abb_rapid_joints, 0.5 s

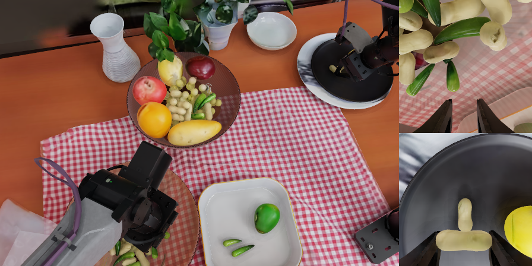R joints -25 107 66 -29 -12 -35, 380 -542 48, 40 4 -92, 20 -98 5, 41. L joints -52 122 93 -58 14 -82, 226 51 60, -15 -18 -97, 51 -86 8, 21. Camera 117 25 698, 38 -19 -91, -45 -89 0
T_ROB_R: MoveAbsJ [-25.4,106.9,66.0,-28.6,-11.8,-35.3], vmax, fine, tool0;
T_ROB_R: g_MoveTo 41.0;
T_ROB_L: MoveAbsJ [-51.8,121.7,92.6,-58.0,13.5,-82.1], vmax, fine, tool0;
T_ROB_L: g_MoveTo 21.3;

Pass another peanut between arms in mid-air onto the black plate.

T_ROB_R: MoveAbsJ [-26.3,111.4,66.4,-30.8,-11.7,-36.1], vmax, fine, tool0;
T_ROB_R: g_MoveTo 54.2;
T_ROB_L: MoveAbsJ [-51.9,121.3,92.5,-58.2,12.0,-82.7], vmax, fine, tool0;
T_ROB_L: g_MoveTo 19.9;
